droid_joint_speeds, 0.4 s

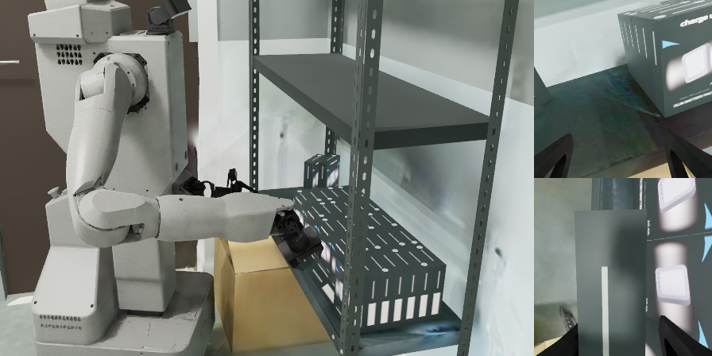R joints -19 -61 37 101 14 5 52, 554 -270 133, 30 48 -82, 82 32 48, 51. L joints -45 14 -12 -121 -7 -3 -27, 340 211 112, 98 16 -13, 13 -97 -21, 70. Camera 599 -1686 889, -11 93 -34, 99 11 0

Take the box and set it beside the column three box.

[-0.10, 0.06, 0.06, -0.07, -0.03, -0.03, 0.19, 0.76, 0.02, 0.19, -0.12, -0.02, -0.02, 0.02, 0.03, 0.20]
